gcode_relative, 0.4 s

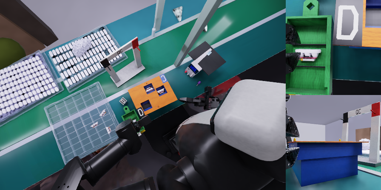R 187 -107 113, 66 75 0, 0 0 -100, 19. L 239 288 68, 16 -1 -99, -98 8 -16, 14. Camera 227 192 927, 16 -10 -98, -53 -85 0

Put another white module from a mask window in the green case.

T1 G91 G1 X0.0 Y0.0 Z0.0 A0.0 B0.0 C0.0 S20.3
T2 G91 G1 X32.7 Y0.0 Z13.7 A3.6 B2.5 C-1.2 S13.6
